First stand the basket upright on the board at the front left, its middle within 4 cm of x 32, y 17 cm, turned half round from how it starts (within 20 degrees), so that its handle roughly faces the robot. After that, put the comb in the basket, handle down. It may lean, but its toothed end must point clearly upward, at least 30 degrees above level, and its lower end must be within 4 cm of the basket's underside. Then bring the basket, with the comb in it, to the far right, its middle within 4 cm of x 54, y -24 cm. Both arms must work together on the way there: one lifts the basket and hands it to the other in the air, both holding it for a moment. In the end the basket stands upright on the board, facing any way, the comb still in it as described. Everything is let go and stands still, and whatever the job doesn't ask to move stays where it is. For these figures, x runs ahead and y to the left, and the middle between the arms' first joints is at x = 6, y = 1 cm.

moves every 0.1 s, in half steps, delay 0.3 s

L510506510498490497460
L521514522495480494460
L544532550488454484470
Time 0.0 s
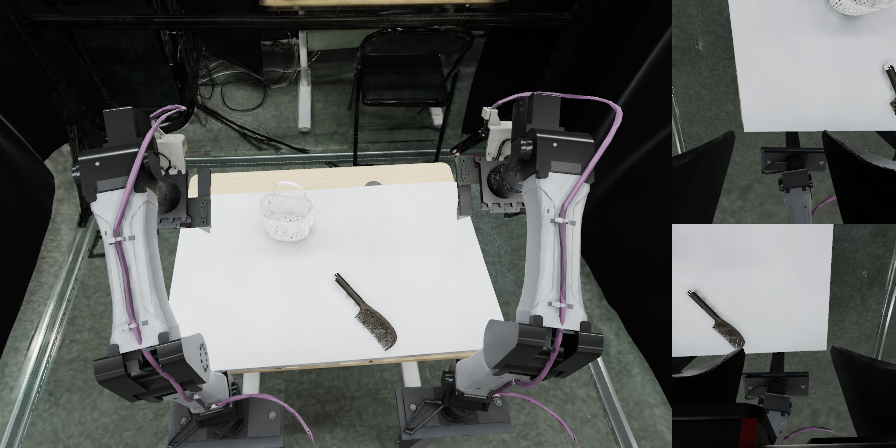C556 R568654360496588547600502505087 L430655352496589545600501507087

L566544573485430476493
L578554594483410470500
L585554599485396469500
L587558602485388469500
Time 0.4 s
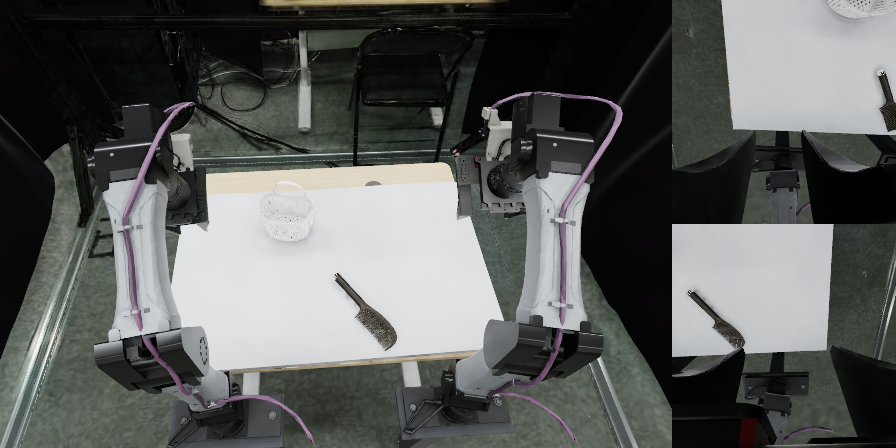C556 R568654360496588547600502505087 L437661358496593537598496521041

L591562602485386469500
L589572601486390471500
L587578600484394472500
L579576588487410475500
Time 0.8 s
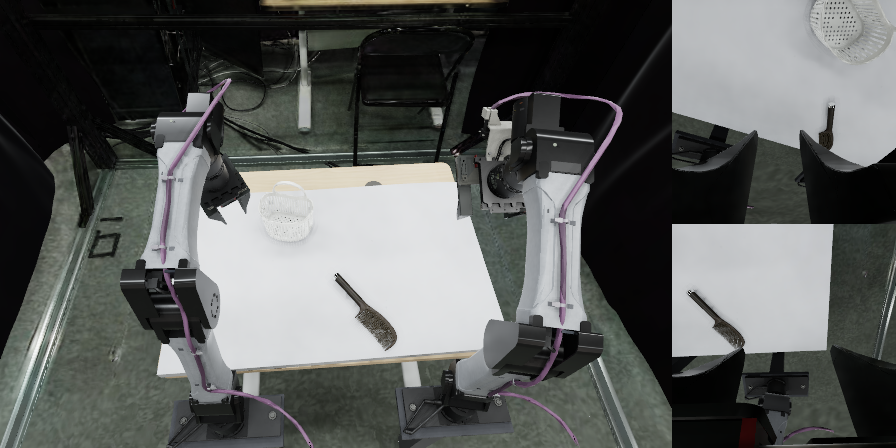C556 R568654360496588547600502505087 L449671372496597523580489559041

L574572577491422477500
L556548556496442481500
L542528544501458484500
L527506530503476490500
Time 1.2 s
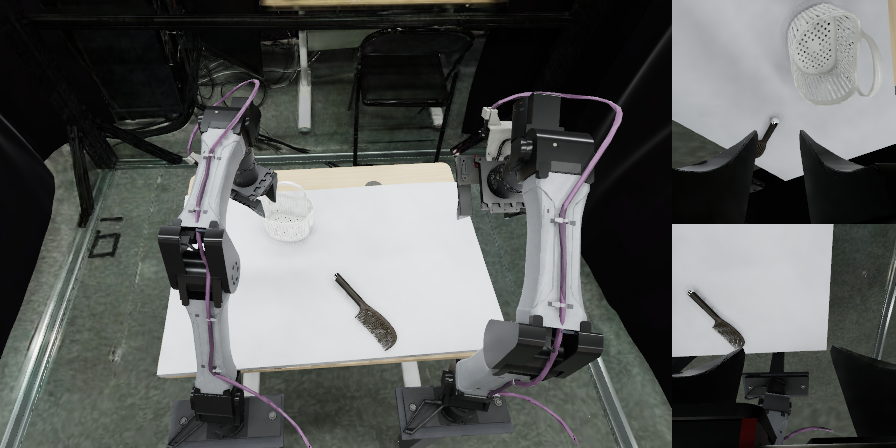C556 R568654360496588547600502505087 L462687386497599510542492590041

L520496520505486494500
L517496513504494495500
L513496508
L513496508
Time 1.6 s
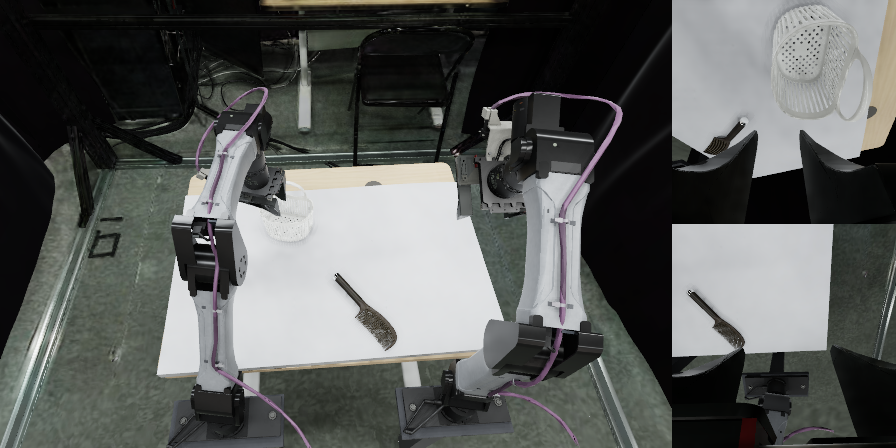C556 R568654360496588547600502505087 L466693391500600508522492597041

L512496506
L510496507
L507498507
L504500505
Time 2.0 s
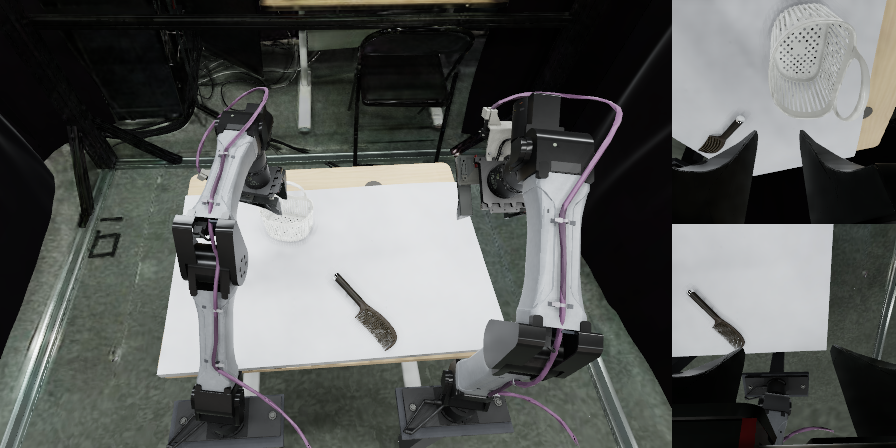C556 R568654360496588547600502505087 L467693392501600508520492598041

hold
hold
hold
hold
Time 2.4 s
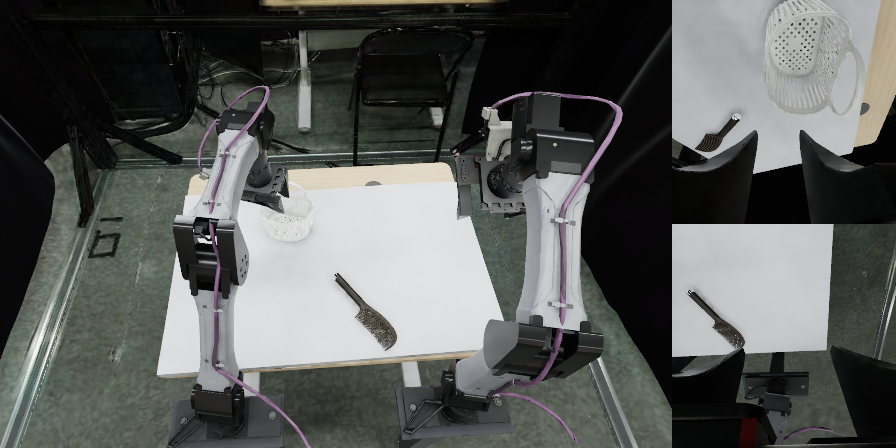C556 R568654360496588547600502505087 L468692392502600510520490597041

L499518498498502501500
L495536496497502502500
L492578486490504503500
L488606474484506505500
L487594472486506505500
L488574477491506504500
L490546480494504502500
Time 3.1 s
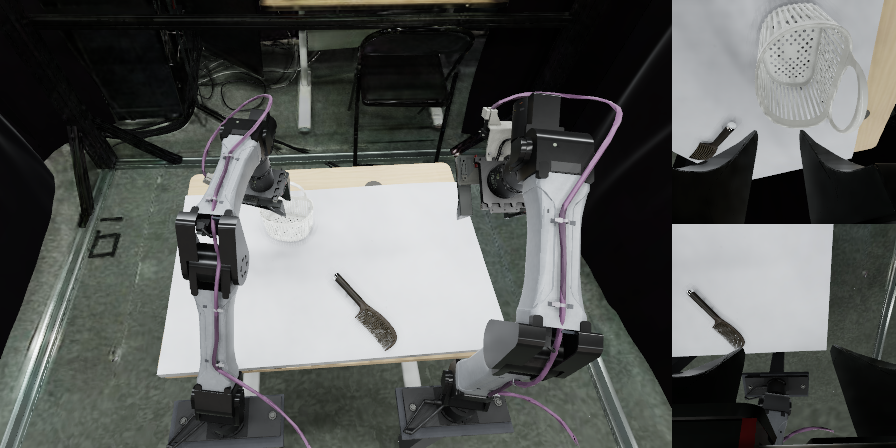C556 R568654360496588547600502505087 L468703394502600509520491598041

L491532481494504502500
L491518484
L492510486
L491508484
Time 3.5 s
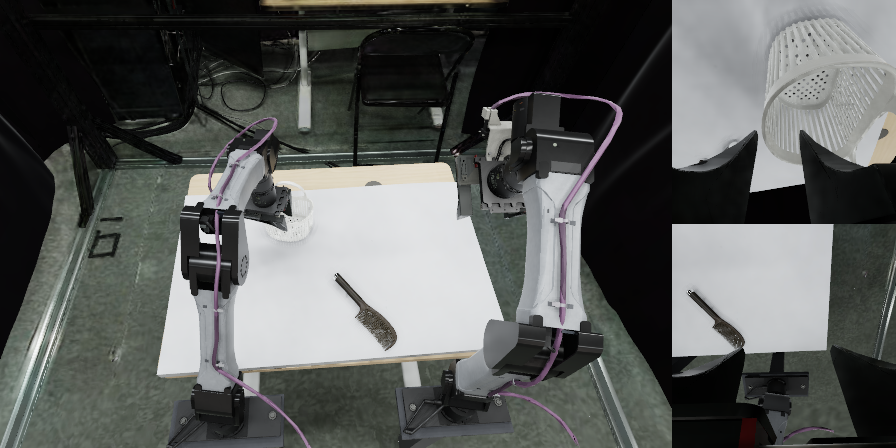C556 R568654360496588547600502505087 L468712392502600506521494598041

L491508484
L491508484
L491508484
L492504489
L494498495
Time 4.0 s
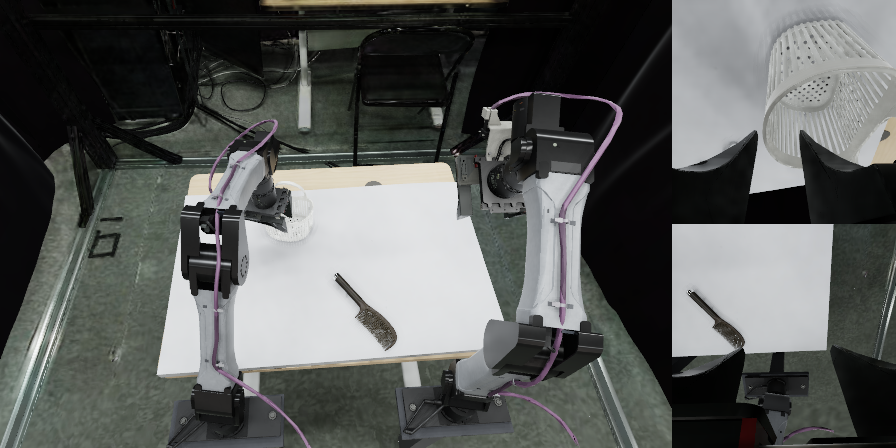C556 R568654360496588547600502505087 L468713392502600506521494598041

L497494500
L497492500
L498492501
L498492501
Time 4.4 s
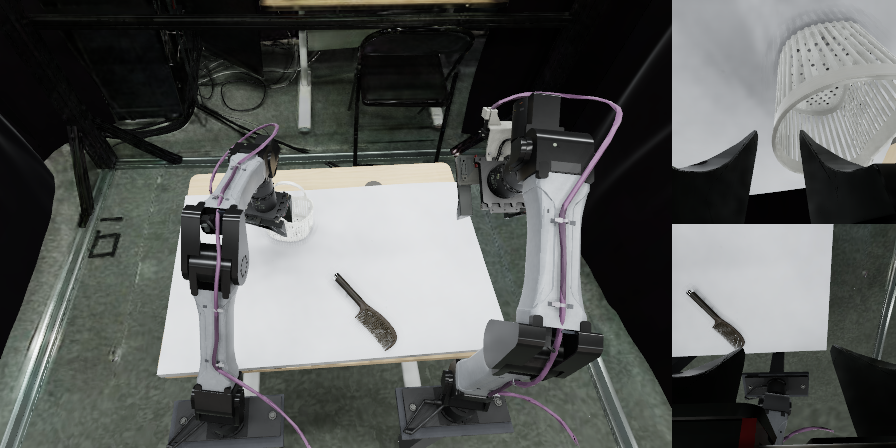C556 R568654360496588547600502505087 L468715390502600503523496597041

L498492501
L498492501
L498492501
L498492501
L498494501
L498494501
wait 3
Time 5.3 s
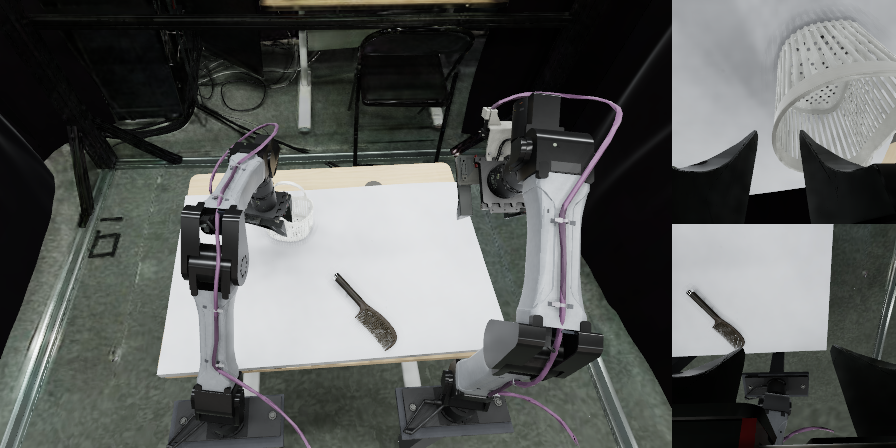C556 R568654360496588547600502505087 L468714391502600504523496597041

hold
L498500501500500500460
L498500501500500500460
L498500501500500500481
hold
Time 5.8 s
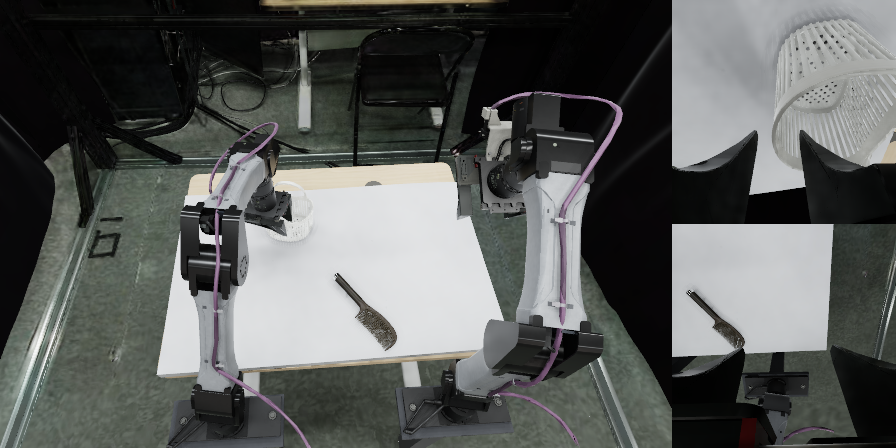C556 R568654360496588547600502505087 L468714391502600504523496597031

hold
hold
L500488500
L500476500
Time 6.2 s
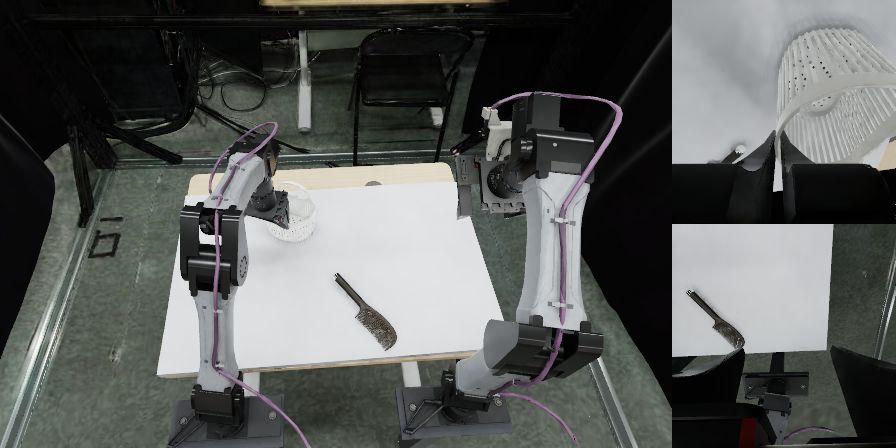C556 R568654360496588547600502505087 L468714391502600504523495597004

L486452491502526499497
L473432487506552498497
L460442479508580497497
L456454477509600496497
L460468475506612495497
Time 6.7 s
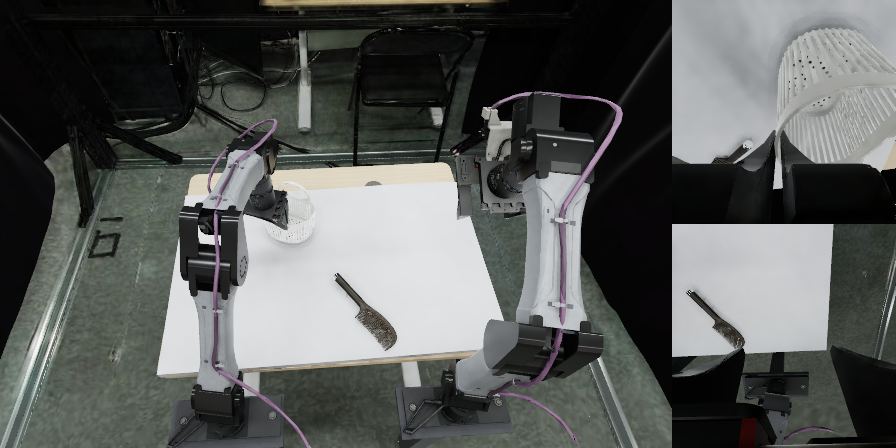C556 R568654360496588547600502505087 L466709388501600501532499595004

L464478474505618494497
L468484479505622494497
L471488481505622494497
L477488485505624494497
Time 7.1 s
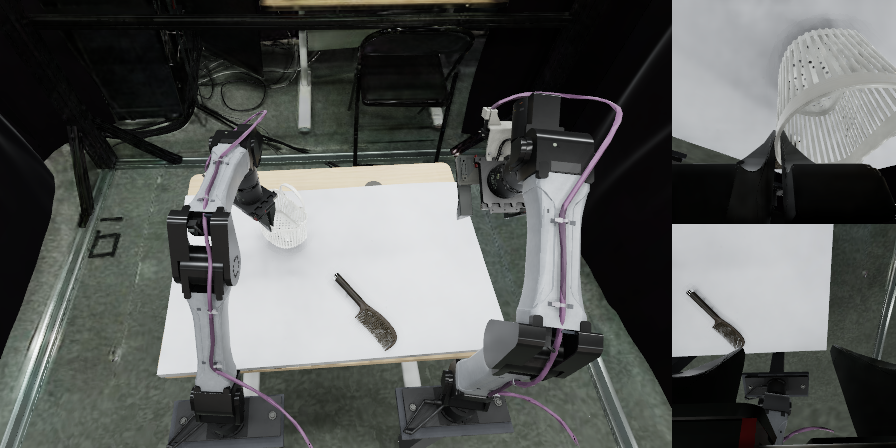C556 R568654360496588547600502505087 L459705384502600501567498574004

L481492487504622492497
L489494488503622493497
L497496490503622493497
L506496488503624493497
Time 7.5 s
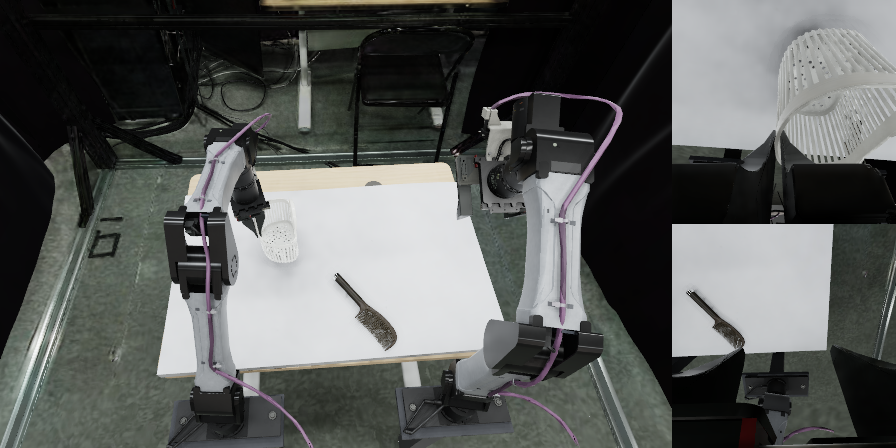C556 R568654360496588547600502505087 L453703380504600498597497525004

L517498483503624493497
L524500472501624494497
L526502468502624496497
L528504467502622496497
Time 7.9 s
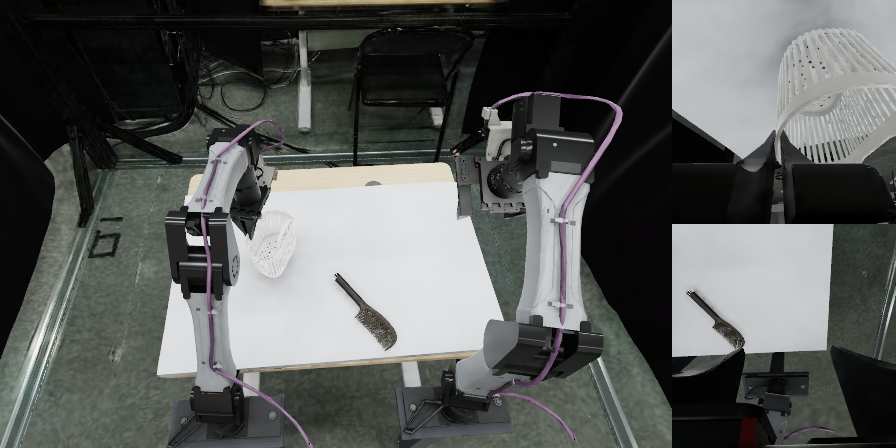C556 R568654360496588547600502505087 L451703377504600495592495461004

L531504465503622498497
L533508461503622498497
L534508455502622499497
L533524454499614498497
